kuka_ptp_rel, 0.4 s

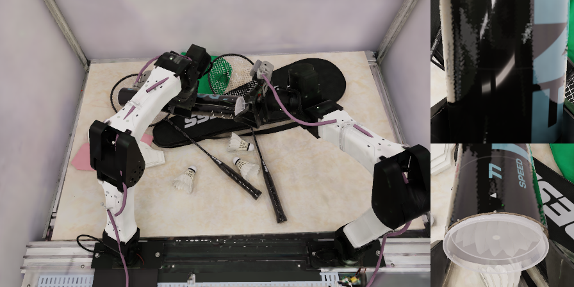R joints 23 89 64 3 -44 -13, 358 -26 222, 32 90 -29, 93 -35 -8, 65. L joints -28 115 112 -75 -27 -106, 412 143 171, 36 32 -88, 93 -21 31, 63. Camera -158 20 953, 48 3 -88, 0 -100 -4

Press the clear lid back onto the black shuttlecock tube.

R: PTP_REL {A1 1.04, A2 1.52, A3 2.20, A4 -0.37, A5 0.87, A6 0.01}
R: GRIP(50.0)
L: PTP_REL {A1 -0.10, A2 -0.05, A3 -0.11, A4 0.31, A5 0.17, A6 0.08}
L: GRIP(22.5)
